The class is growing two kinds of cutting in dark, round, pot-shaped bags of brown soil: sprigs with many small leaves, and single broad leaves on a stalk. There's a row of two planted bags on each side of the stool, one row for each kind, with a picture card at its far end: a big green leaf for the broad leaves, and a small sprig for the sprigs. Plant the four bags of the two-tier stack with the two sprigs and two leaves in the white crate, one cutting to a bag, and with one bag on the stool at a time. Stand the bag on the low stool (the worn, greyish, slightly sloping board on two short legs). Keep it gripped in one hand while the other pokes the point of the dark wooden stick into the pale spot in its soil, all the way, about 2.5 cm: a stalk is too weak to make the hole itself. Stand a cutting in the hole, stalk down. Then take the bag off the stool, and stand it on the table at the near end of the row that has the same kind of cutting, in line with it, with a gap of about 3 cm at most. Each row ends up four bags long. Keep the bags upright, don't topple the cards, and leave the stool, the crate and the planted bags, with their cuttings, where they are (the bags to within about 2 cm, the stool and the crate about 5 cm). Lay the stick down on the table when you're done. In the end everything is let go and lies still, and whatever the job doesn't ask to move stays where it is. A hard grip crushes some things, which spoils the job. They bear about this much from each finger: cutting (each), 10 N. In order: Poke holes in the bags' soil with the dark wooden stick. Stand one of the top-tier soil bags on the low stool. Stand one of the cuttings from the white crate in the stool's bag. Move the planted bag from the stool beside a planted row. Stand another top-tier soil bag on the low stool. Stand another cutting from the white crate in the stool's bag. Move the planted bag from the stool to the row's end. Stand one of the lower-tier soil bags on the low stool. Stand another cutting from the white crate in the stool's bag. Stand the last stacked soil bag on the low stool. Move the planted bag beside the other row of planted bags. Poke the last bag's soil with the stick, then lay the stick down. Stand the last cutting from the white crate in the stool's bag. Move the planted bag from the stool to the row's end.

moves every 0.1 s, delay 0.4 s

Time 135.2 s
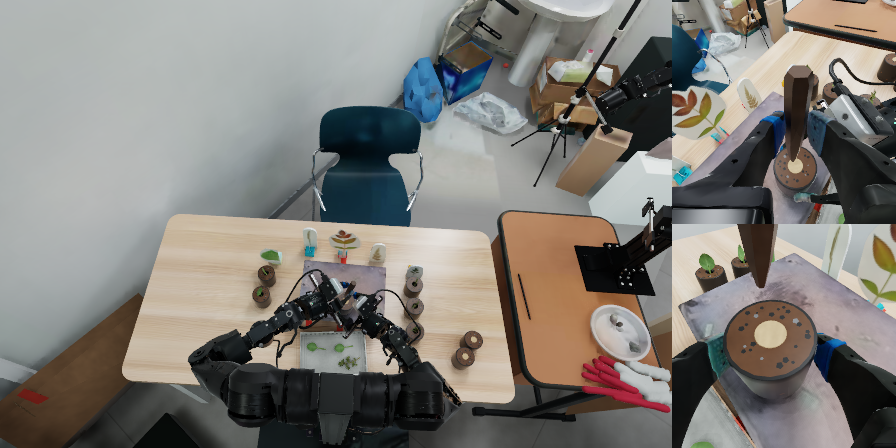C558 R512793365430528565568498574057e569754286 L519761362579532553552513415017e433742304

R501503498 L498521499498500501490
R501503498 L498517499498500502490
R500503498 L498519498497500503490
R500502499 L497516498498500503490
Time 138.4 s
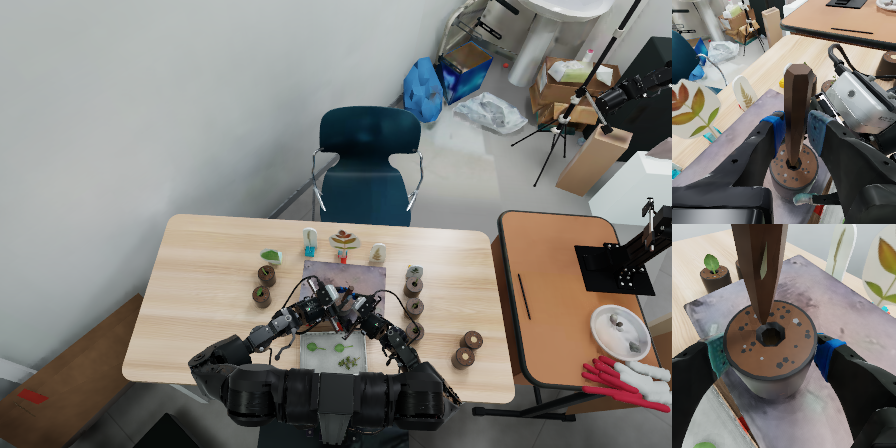C558 R511792364428527564566498575057e569754286 L518765361581527552551512415017e432743301

R503500503500502499526 L463498502
R500495503501501502519 L469499502
R499492504502500503500 L475500502e493492490
R500495502 L480499501e495494492
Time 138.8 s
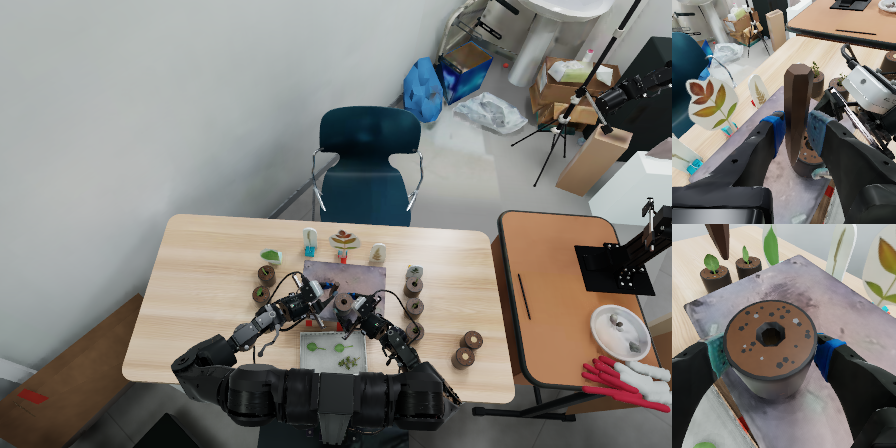C558 R511793364429529564567498575060e569754286 L507761362581527552551513415017e425737298

R507494495 L486500501
R514493489 L493501501
R522494480500499498500
R525495475499497495500
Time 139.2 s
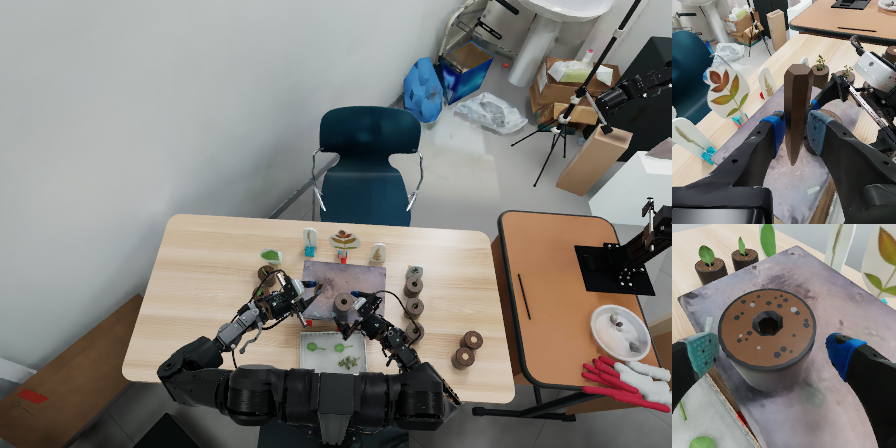C558 R512794364430530565567498574082e569754286 L496761362581526552550513414017e421731295

R520495480499497496500
R514498485499494492500
R510501485498491487500
R510502485498489484500
